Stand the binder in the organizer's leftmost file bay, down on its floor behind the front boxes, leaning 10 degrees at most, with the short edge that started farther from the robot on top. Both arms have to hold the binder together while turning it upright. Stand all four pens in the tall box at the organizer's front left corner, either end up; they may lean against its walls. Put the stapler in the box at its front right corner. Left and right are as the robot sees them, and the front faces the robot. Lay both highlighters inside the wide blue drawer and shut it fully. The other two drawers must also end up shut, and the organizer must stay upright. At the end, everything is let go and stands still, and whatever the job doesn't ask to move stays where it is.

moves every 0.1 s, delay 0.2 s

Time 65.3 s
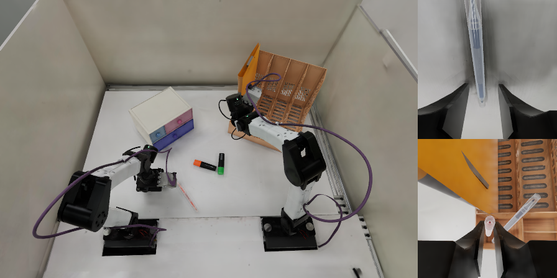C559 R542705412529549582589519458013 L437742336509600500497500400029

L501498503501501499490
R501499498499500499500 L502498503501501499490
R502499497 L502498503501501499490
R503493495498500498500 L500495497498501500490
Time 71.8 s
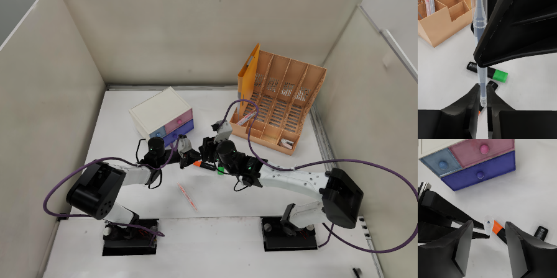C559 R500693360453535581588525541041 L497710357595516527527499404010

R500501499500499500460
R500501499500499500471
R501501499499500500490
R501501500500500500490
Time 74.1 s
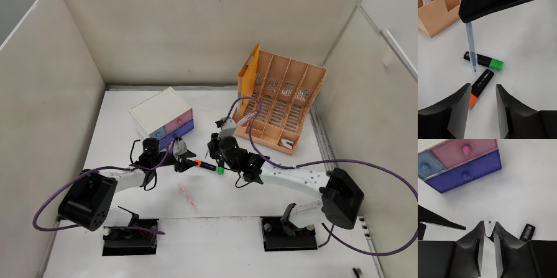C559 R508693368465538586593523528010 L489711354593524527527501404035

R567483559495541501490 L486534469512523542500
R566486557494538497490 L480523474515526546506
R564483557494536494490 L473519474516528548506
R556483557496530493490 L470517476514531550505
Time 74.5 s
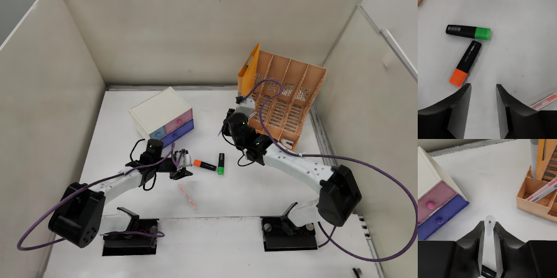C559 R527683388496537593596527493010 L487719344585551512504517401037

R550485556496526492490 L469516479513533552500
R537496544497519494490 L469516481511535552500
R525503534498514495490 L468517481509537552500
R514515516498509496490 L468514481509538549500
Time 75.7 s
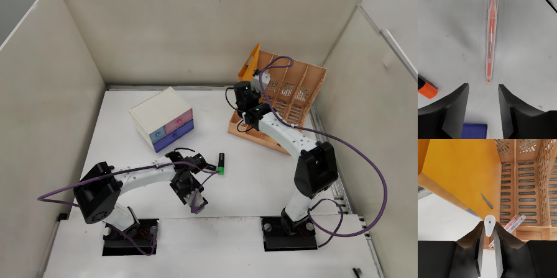C559 R545681411527539588591520463010 L480730328511599493420505440041

R502508500499503498490 L493507502500502505500
R501508500499503498490 L493506501500502505500
R501505499 L493506501500502505500
R500502499 L493505501500501504500
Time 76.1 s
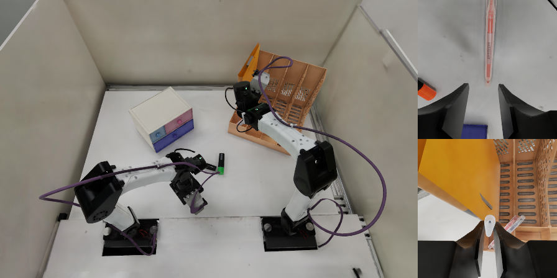C559 R545682411529539587590519461010 L479731329510599493420504441041

L494503500499501503500
L496502499
L497501499
L498500498
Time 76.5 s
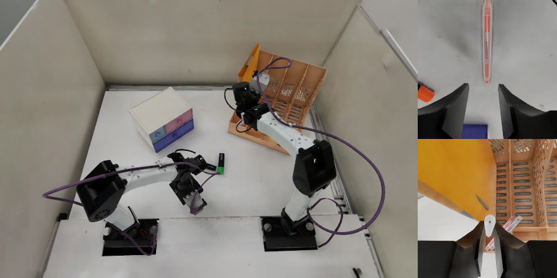C559 R546683412531539587590518459010 L479732329508599493419502442041

L498500499
hold
hold
hold
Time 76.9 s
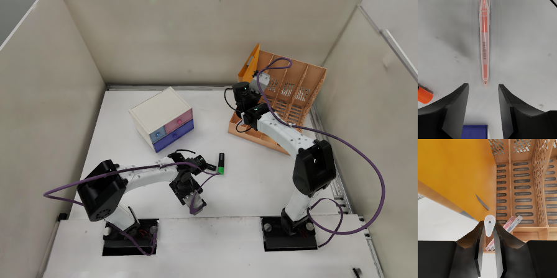C559 R546683412532539587589518459010 L478732329507600493418501442041

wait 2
R497502502501500501509 L504503502501499499500
R495504504503500503500 L507507504502499497500
R493515505503500503500 L506513503502499498500
R492525506503500502500 L505518503
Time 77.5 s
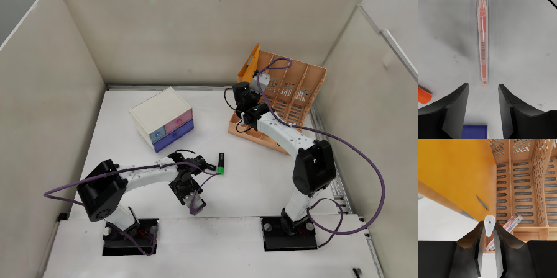C559 R546684412531539587589519459011 L478733329506600493418501442041

R492534507 L504519502
R492538507501500501500 L504518502501498499500
R493534506 L505513503
R494528506502500501500 L505511503
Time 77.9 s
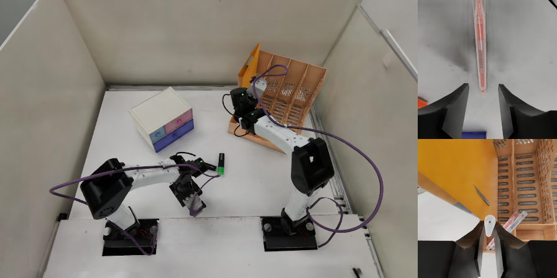C559 R544694412531540586590518460011 L477738328505600492418500442041

R495519505 L504508502
R496514505503500501500 L503507502
R497508505 L504505502
R497505504502501500500 L504505502
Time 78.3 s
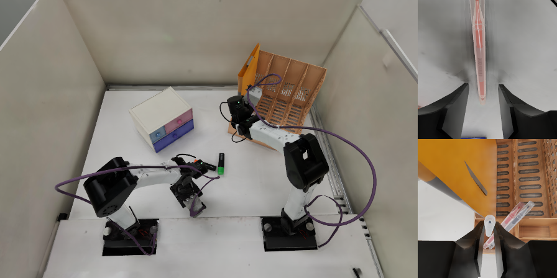C559 R543703412531541586590518460011 L477741328505600492418500442041

R498502504 L503504501
R499501503 L503503501
R499499503 L503502501
R500498503 L503501502
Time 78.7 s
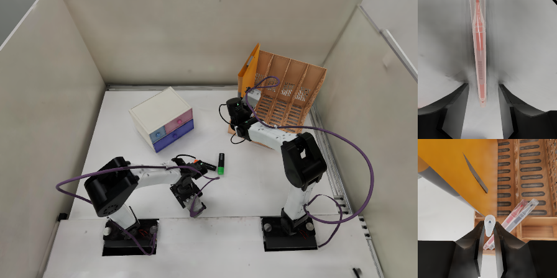C559 R543705412531541586590517460011 L477742328506600492418500442041

R500498503 L503501501
R500498503 L503501501
R499498503 L502501501
R499499502
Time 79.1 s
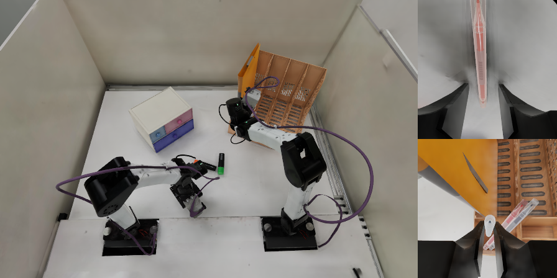C559 R543705412531540586590518460011 L478742328506600493418501442041

R499499502
R499498501
R499497501
R499497501
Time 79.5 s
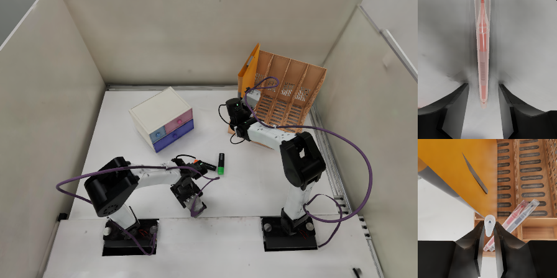C559 R543705413532540586590518459011 L478742329507600493419502441041

R499497501
R500497501500500501515 L500499500499501501460
R500497501500500501515 L500499500499501501460
R500498501500500501512 L500499500500501501471
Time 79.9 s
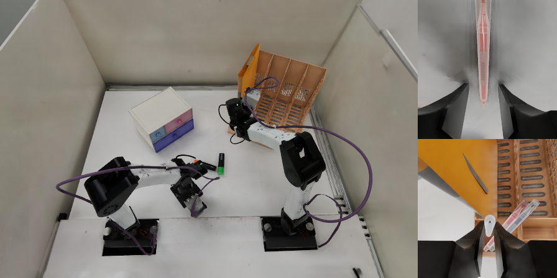C559 R543705413531539586589518459019 L478742328507600493420501441019

L502498500500501500491
R501500498499499499500 L502498500500501500490
R502499496498499499500 L501498501500501500490
R503493493497499498500 L497496498499501502490
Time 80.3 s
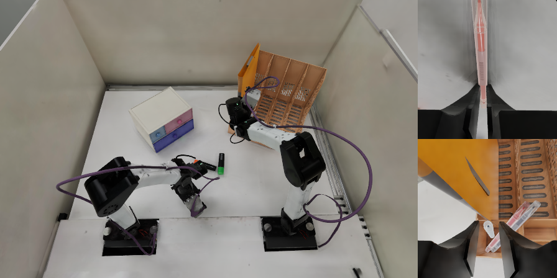C559 R542704413531539587589519459025 L478742328507600493420501441010

R504487491496499498500 L492493495497500504490
R504476489497499498500 L502479495496498496490
R505466488 L515465497496495488490
R505460485498499499500 L521453506498486472490
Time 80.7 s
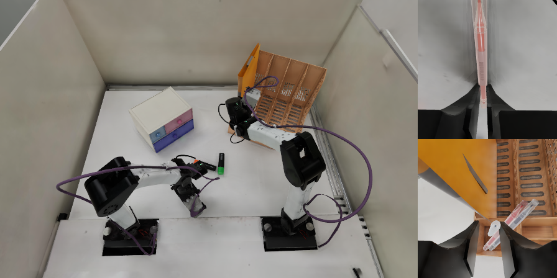C559 R543704412532541585590516459025 L476742327504600491420498441010

R505458482497498499500 L521444512498478459490
R490456469499491502506 L513444515498471452490
R476456455501483505506 L508451512497470449490
R469473433500476505510 L509458510495472448490
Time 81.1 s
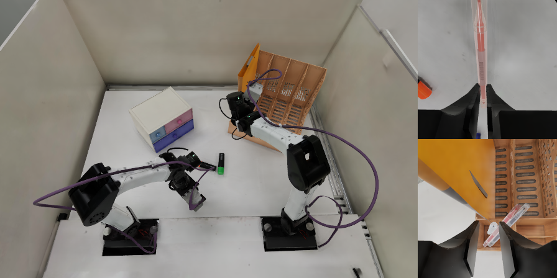C559 R543694410532541585590516459027 L479728332533594496434520428010

R468491417498472503506 L512458512495474446490
R475510410497471500509 L515453518495475444490
R478518411499470499505 L516449522496476442490
R472519414502468500500 L515449528492478444490
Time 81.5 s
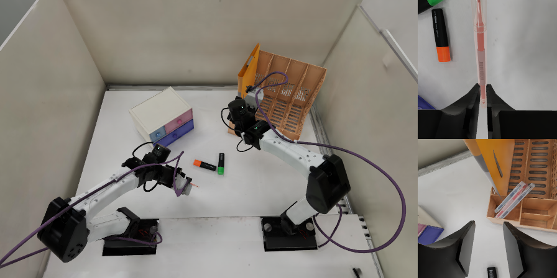C559 R534686388510541591596522480037 L475719337569572512476538411010

R465514417505467502500 L514450532489481447490
R449508424507465505500 L518453538486485453490
R438507430507464507500 L522457542484489458490
R438509450504468505500 L533468542486493465490
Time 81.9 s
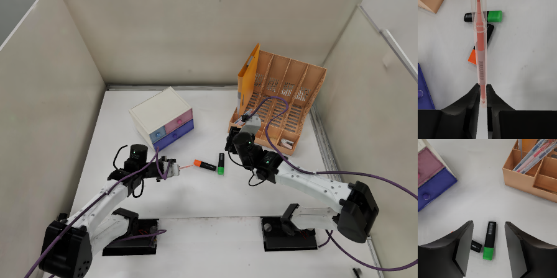C559 R522691358476537590596524516041 L476710349588535532524525406010

R442510466502472502500 L540474543489495471490
R461508490501483500500 L549481527494500479490
R477508505500491499500 L554481514501503485490
R487501507501495500500 L546477507506504490490
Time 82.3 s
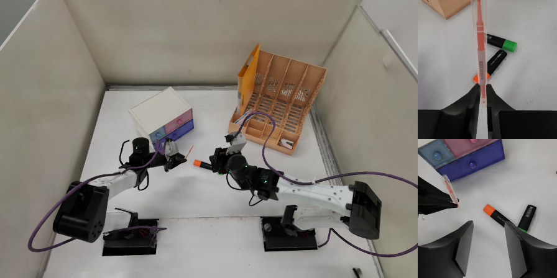C559 R507694349456536582589525537041 L484715357592526531533497405010

R491493505502496502500 L534476504508504492490
R494492503502497502500 L519474507509501493490
R496494502502497501500 L511475509509500494490
R497495502501497501500 L508476510508499494490
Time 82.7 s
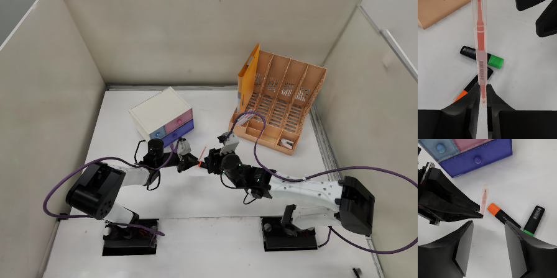C559 R505695350454536581589525539041 L495716355594523525527493404010

R497496502501497501500 L506478509508500495490
R498497501 L506479509508500495490
R498497501 L506479508508500495490
R499498500 L506481507507500496490
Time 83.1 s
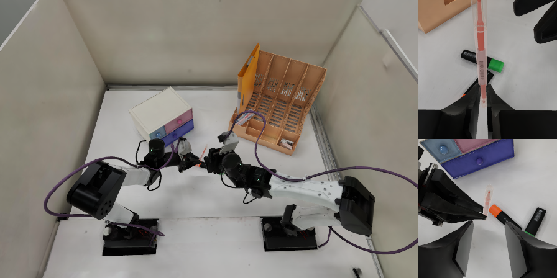C559 R504695350453535581588525540041 L496715355594522526527494404010

L505485505505500497490
L502491503503500498490
L500496501
hold
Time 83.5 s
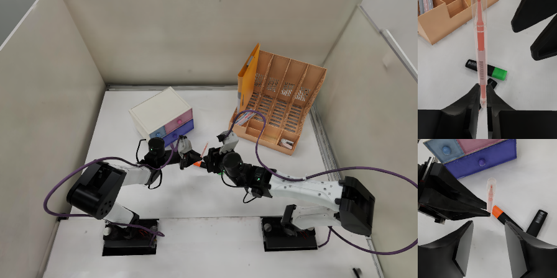C559 R504694350452535580587525542041 L497710357595517527527499404010

hold
hold
hold
hold
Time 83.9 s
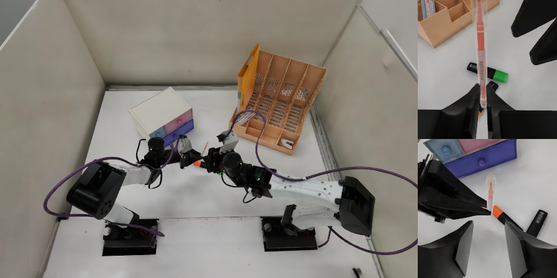C559 R504694350452535580587525542041 L498709358595516527527500404010

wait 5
R497499503501499500500
R494497507 L499501499
R491497514 L500502499
R487497520 L500502498
R486501522 L500503498
R486504520500498498500 L499502499
R488504514500498498500 L499502499
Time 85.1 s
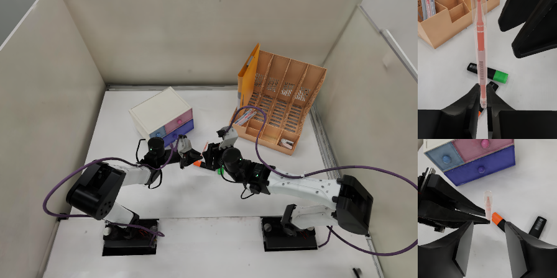C559 R503692356453534582588526540041 L498709357595516527527500404010

R489503509 L500502499
R492503505
R494503503
R495504501
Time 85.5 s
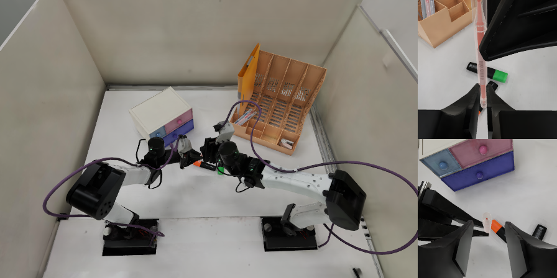C559 R501692359453534581588525540041 L497709357595516527527499404010

R495504501
R495504501
R495504501
R496504500
R497503500
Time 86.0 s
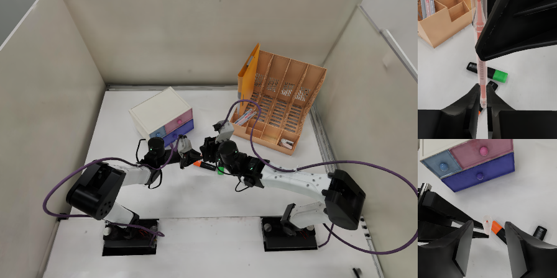C559 R500693360453534581588525541041 L497709357595516527527499404010

hold
hold
R500500500500500500460
R500500500500500500460
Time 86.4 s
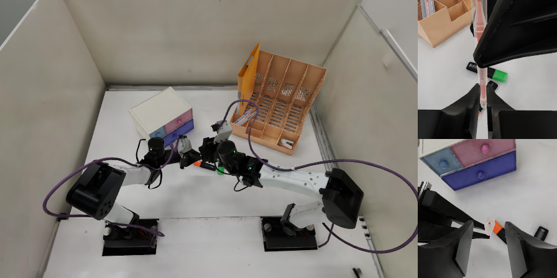C559 R500694360452535581588524542041 L497710357595516527527499404010

R500500500500500500472
R500500500500500500490
R500500500500500500490
R500500500500500500490
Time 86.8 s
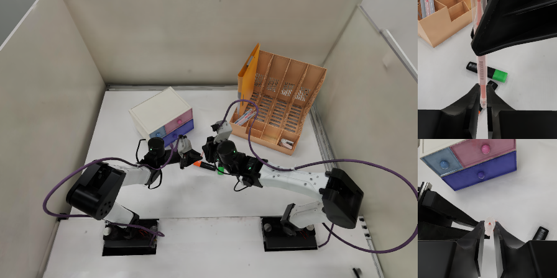C559 R499693360452534581588524542010 L497710357595516527527499404010

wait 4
L500500500500500500526
L500500500500500500526
L500500500500500500524
hold
hold
hold
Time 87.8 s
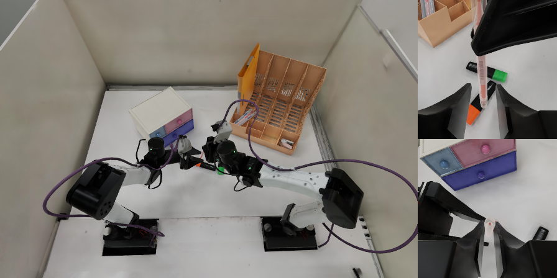C559 R499693360452534581588524542010 L497710357595516527527499404035

hold
R507505494499500496490 L494502494498502501500
R514510489498501492490 L489504487496505502500
R530517476498501486490 L477511484495505507500
R544522464498501482490 L467515483496505511500
R564517460500505483490 L479520487497511517512
R576513463502510485490 L495524488497518522512
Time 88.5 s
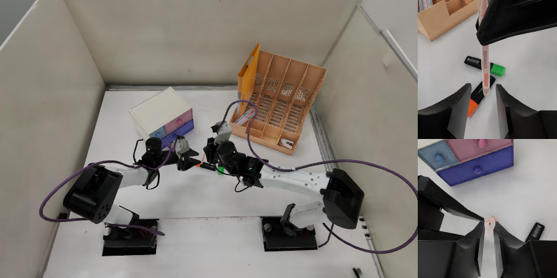C559 R505696354454539580589518542010 L491711356594522527528498404037

R576499497503521493490 L509525489496525525517
R570489527504530500490 L514520490498528527509
R561486554503537502490 L510521488497530529508
R557487569502542502490 L505523486496530532500
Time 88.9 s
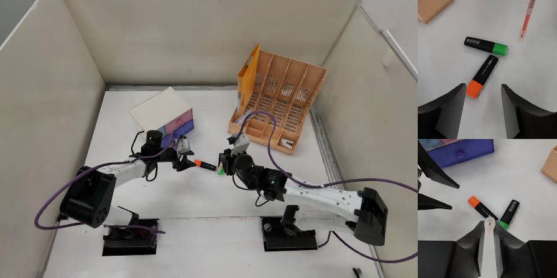C559 R521692350463536586593514534010 L492715357591540514514503401055

R547481573502542500490 L505521491496531532500
R541478574502542498490 L505518493496533532500
R533472574504541499490 L512517501499527523500
R529469574506540500490 L517517508503521514500
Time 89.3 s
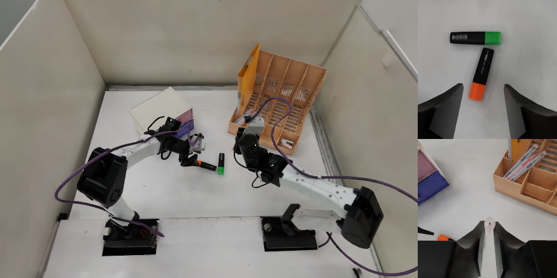C559 R535687374500535594599514495010 L497720359577563491486503401056

R526473568507535502490 L508520499500513508500
R525478563508531503490 L501519494498508505500
R523491545507523503490 L499510493497505502500
R519501531505517502490 L500504494498504501500
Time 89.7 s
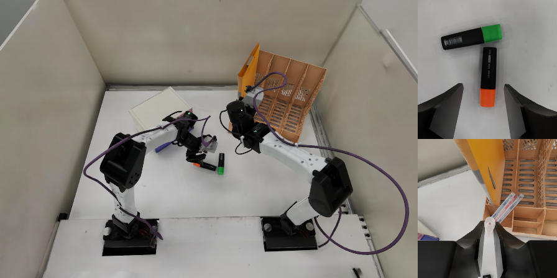C559 R539677399529529591592518465010 L501726361566572481470502405056

R513513513502511501490 L500502494497503501500
R509516506501508500490 L500502493497502501500
R507514501501506500490 L500502493497502501500
R508513499500506499490 L500502494497502501500
